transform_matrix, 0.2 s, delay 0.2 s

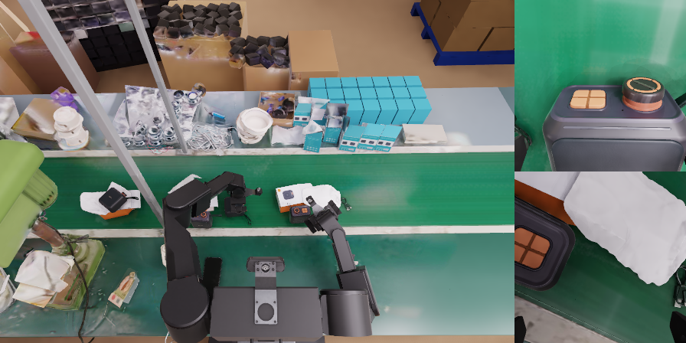R 444 -232 101, 56 -1 -83, 49 -80 34, 99. L 529 126 53, 2 5 -100, -100 -9 -2, 100. Camera -126 -1 1330, 54 3 -84, 1 -100 -3
right matrix: 0.669 0.492 0.557 0.444 0.600 -0.800 -0.014 -0.232 0.438 0.344 -0.831 0.101; gripper: 0.099
left matrix: 0.090 -0.996 0.017 0.529 -0.995 -0.089 0.049 0.126 -0.047 -0.021 -0.999 0.053; gripper: 0.100

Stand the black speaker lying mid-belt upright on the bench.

right matrix: 0.669 0.492 0.557 0.443 0.600 -0.800 -0.014 -0.230 0.438 0.344 -0.831 0.099
left matrix: 0.104 -0.995 -0.005 0.522 -0.993 -0.104 0.063 0.132 -0.064 -0.002 -0.998 0.026
